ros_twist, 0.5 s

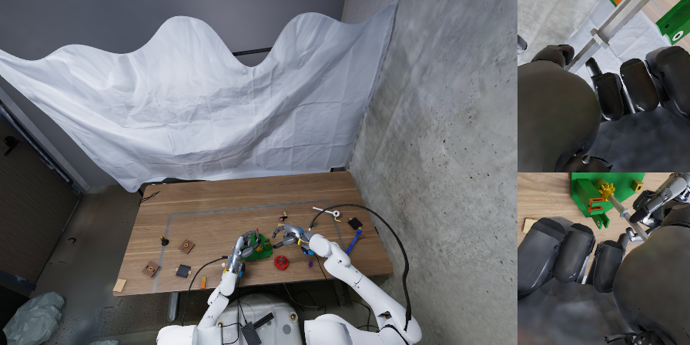R 420 -116 227, -24 60 -76, -93 9 36, 51, tips -75 -136 221, -75 -199 222, -31 -144 124, -10 -148 121, 4 -150 111. L 483 -37 162, 30 -95 -1, 95 30 -5, 18, tips -48 147 224, -46 173 224, -23 143 133, -4 147 129, 11 154 117. Camera -90 -40 1311, 67 -1 -75, -6 -100 -3

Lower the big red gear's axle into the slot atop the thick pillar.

right_twist: {linear: {x: -0.002, y: -0.006, z: -0.018}, angular: {x: -0.09, y: -0.09, z: 0.14}}
right_gripper: {position: 0.023}
right_thumb: {thumb_x: 0.016, thumb_y: -0.031, thumb_z: -0.005}
right_index: {index_x: 0.016, index_y: 0.039, index_z: -0.006}
right_middle: {middle_x: 0.000, middle_y: 0.000, middle_z: 0.000}
right_ring: {ring_x: 0.000, ring_y: 0.000, ring_z: 0.000}
right_little: {little_x: 0.000, little_y: 0.000, little_z: 0.000}
left_twist: {linear: {x: -0.009, y: 0.035, z: 0.000}, angular: {x: 0.00, y: 0.00, z: 0.00}}
left_gripper: {position: 0.020}
left_thumb: {thumb_x: 0.000, thumb_y: 0.000, thumb_z: 0.000}
left_index: {index_x: 0.000, index_y: 0.000, index_z: 0.000}
left_middle: {middle_x: 0.000, middle_y: 0.000, middle_z: 0.000}
left_ring: {ring_x: 0.000, ring_y: 0.000, ring_z: 0.000}
left_little: {little_x: 0.000, little_y: 0.000, little_z: 0.000}
